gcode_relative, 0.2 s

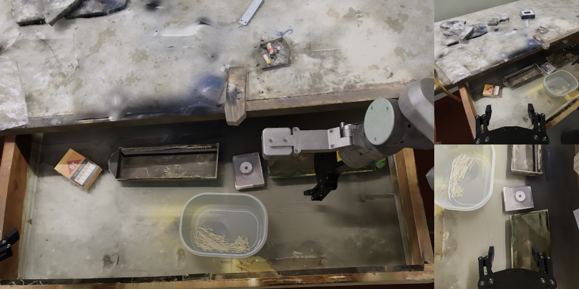R 418 -22 51, 6 45 -89, 99 6 10, 70. L 261 425 259, 75 -32 -57, -39 -92 0, 70. Camera 145 1 845, 37 17 -91, 6 -99 -16

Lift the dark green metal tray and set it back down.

T1 G91 G1 X-0.6 Y0.6 Z-3.5 A-1.0 B-0.1 C1.4 S70.0
